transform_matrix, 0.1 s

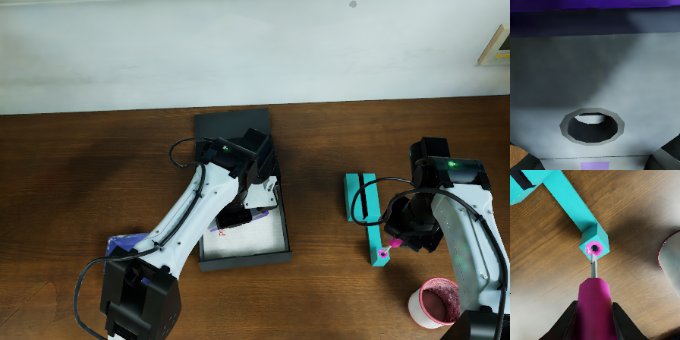R 318 -282 159, -3 5 -100, -63 -78 -2, 21. L 401 56 115, 6 16 -99, -96 -26 -10, 44. Camera 60 -7 941, 47 0 -88, -3 -100 -1
right matrix: 0.776 -0.630 -0.026 0.318 -0.629 -0.776 0.046 -0.282 -0.048 -0.019 -0.999 0.159; gripper: 0.021
left matrix: 0.273 -0.960 0.062 0.401 -0.952 -0.260 0.161 0.056 -0.138 -0.103 -0.985 0.115; gripper: 0.044

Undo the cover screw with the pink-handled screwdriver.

right matrix: 0.782 -0.623 -0.024 0.321 -0.622 -0.782 0.045 -0.282 -0.047 -0.020 -0.999 0.169; gripper: 0.007
left matrix: 0.309 -0.941 0.136 0.404 -0.950 -0.297 0.102 0.053 -0.056 -0.160 -0.985 0.149; gripper: 0.033
